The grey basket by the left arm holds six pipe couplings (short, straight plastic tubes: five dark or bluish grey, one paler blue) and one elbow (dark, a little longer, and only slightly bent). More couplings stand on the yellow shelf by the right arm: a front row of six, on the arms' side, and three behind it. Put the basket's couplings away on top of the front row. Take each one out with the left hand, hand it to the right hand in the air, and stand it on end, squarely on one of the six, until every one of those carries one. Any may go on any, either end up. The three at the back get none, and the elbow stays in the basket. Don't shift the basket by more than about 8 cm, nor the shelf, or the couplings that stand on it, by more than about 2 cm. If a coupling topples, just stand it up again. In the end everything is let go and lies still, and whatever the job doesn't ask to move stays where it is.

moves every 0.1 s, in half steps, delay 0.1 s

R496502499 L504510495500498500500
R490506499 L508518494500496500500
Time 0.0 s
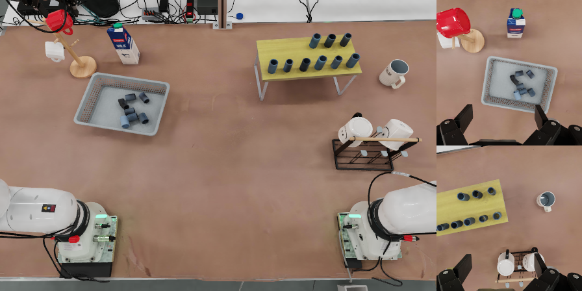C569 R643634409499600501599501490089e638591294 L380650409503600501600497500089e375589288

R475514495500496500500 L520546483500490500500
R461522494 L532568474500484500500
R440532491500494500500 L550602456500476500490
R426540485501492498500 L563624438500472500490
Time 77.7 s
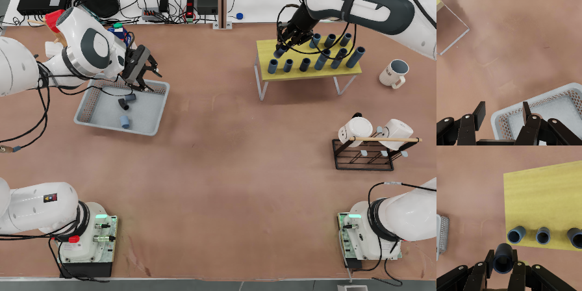C569 R557686411471596501596529506030e624596304 L437710390543590501446527420057e380590289

R638522522497496453490 L309592439522570555500
R604530516495496462490 L327592444516568553500
R577538514495496472490 L343592447511566549500
R544542510494498482490 L373592456508556540500
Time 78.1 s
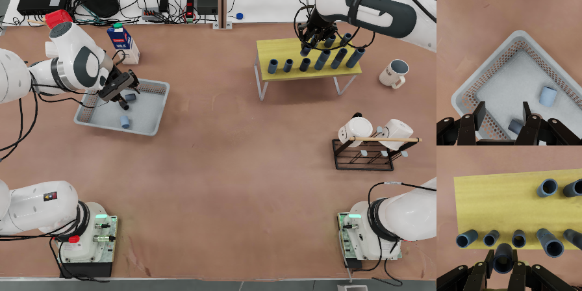C569 R580689415496600502600503507030e625596305 L408725382516599501416514448057e379590288

R522544505495498491490 L396594462503548534500
R507536504494498495490 L427590472501536524500
R500530503 L451586480498528514500
R497520503 L472572487499516507500
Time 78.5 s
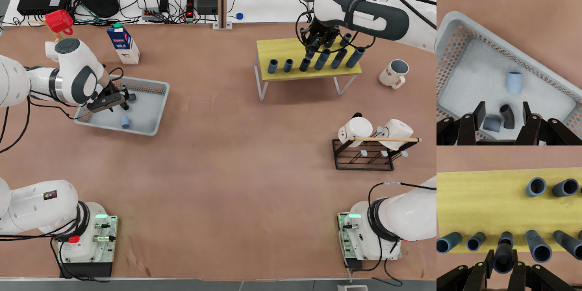C569 R583694415501600500600499508030e624597307 L396737379501600502406502465057e377591291

R497514503 L483560489499510504500
R497510503 L488546490497506503500
R496510505 L489536491
R496510505 L491526492
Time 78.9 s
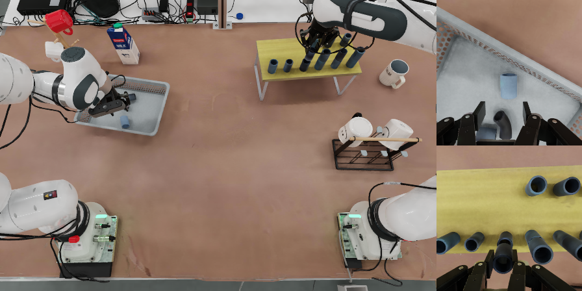C569 R583695415501600499600499508030e624598307 L395743378501600501405501468057e375592297

R496510505 L491520495
R496508505 L493514496
R497506503 L493512496
R497504503 L494512495
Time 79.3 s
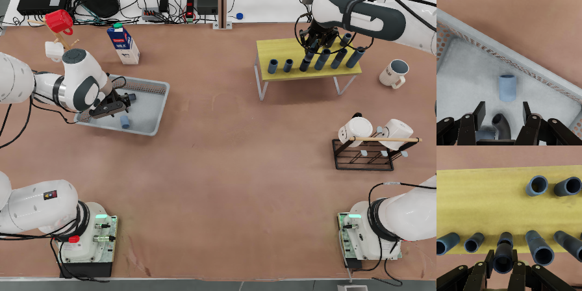C569 R583696415501600499600499508030e624598308 L394745378500600501405501468057e374593299

L494512495
L494510495
L495508496
R501498498 L494504498
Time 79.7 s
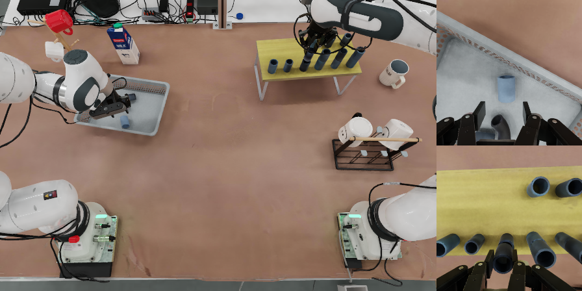C569 R582696416501600499600499508030e623599309 L394746377499600500405500469057e374593299

L496502499
hold
hold
hold
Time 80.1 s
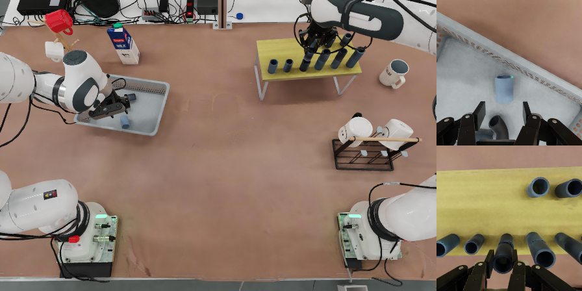C569 R583696416501600499600499508030e623599309 L393746377499600500405500469057e373593300

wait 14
R501498496 L503504500500498500500
R503500497 L503512503502494501500
R503504497500502497490 L503530503502494501500
R503508497 L506548502500494500500
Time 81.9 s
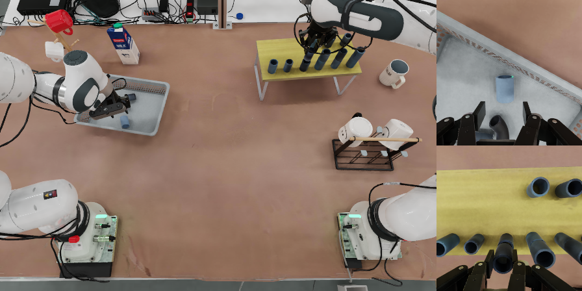C569 R583696416501600499600499508030e623599309 L394746378499600501405499468057e373594301

R503512497 L504564501
R501516498 L504572501
R501518498 L504568501
R502516501 L506560505
